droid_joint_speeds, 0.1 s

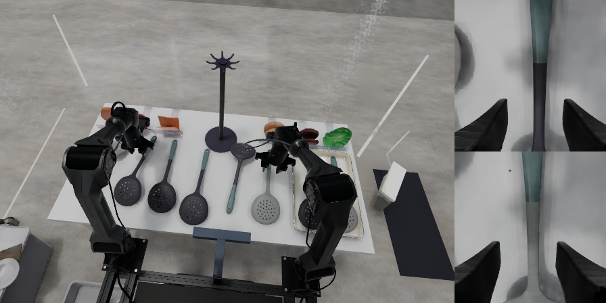R joints 19 109 -77 3 63 19, 344 -179 81, -3 6 -100, -5 -100 -6, 45. L joints 4 109 -75 5 61 8, 357 347 78, -2 9 -100, -10 -99 -9, 45. Camera -133 -40 913, 54 4 -84, 11 -99 3

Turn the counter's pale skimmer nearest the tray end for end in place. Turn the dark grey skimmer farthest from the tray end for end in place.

[-0.26, 0.38, -0.07, 0.49, 0.10, -0.41, 0.54, -0.25, 0.44, -0.16, 0.44, 0.22, -0.43, 0.54]
